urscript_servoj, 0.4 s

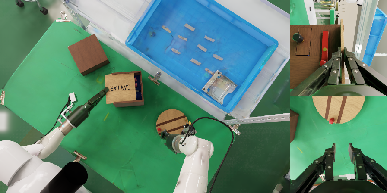R joints 139 -60 -127 60 -48 -79 127, 394 -206 189, -6 20 -98, -33 -93 -17, 29. L joints -4 71 29 -74 -34 50 22, 422 172 138, 99 -15 0, 0 0 100, 6. Camera 329 -141 1539, 13 10 -99, 60 -80 0
servoj([2.4346, -1.0508, -2.2213, 1.0417, -0.8378, -1.3848, 2.2231]) # right
rq_move(177) # right
servoj([-0.0626, 1.2345, 0.5142, -1.2860, -0.5962, 0.8640, 0.3877]) # left
rq_move(239) # left

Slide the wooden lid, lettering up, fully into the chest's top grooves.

rq_move(174) # right
servoj([-0.0821, 1.2379, 0.5365, -1.2845, -0.6221, 0.8604, 0.4098]) # left
rq_move(255) # left
